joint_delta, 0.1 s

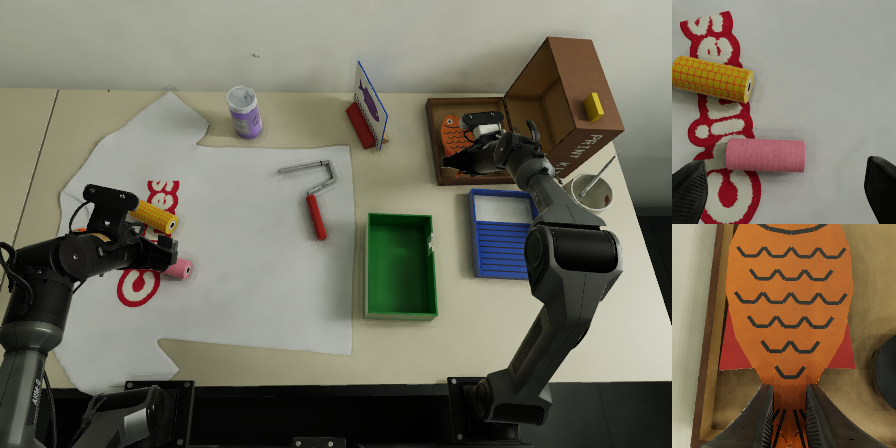R joints -5 117 -84 11 32 -19, 498 -328 55, 45 6 -89, 10 -100 -1, 19. L joints 7 64 -46 -13 50 27, 263 296 188, 46 -10 -88, -22 -97 0, 88. Camera 2 -1 874, 39 -3 -92, -2 -100 3

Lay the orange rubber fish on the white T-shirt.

R500496490503484500488 L500500500500500500501
